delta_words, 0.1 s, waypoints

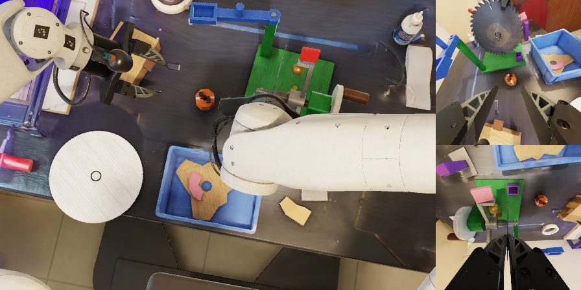R 89 872 282, 16 85 51, -96 1 28, 2. L -105 938 354, 75 66 -5, -29 26 -92, 49. Camera 1068, 0 97 23, 100 0 0

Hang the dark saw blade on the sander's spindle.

R right 1 near 1 tipaway 0 close 2 L right 0 tipaway 0 open 1
